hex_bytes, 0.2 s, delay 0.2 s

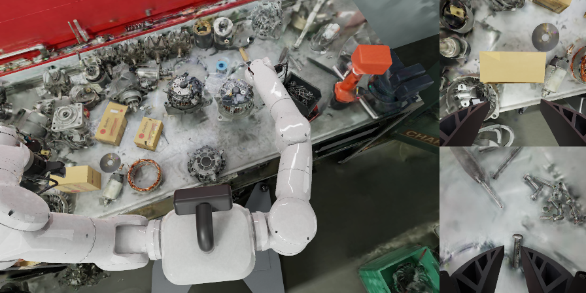R 201 1134 743, 25 86 45, 45 31 -84, 20. L -548 917 238, 0 100 0, 99 0 12, 70. Camera 1150, -1 94 35, 100 1 0

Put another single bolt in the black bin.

7FE80880D800800800C328008008008008008001DF
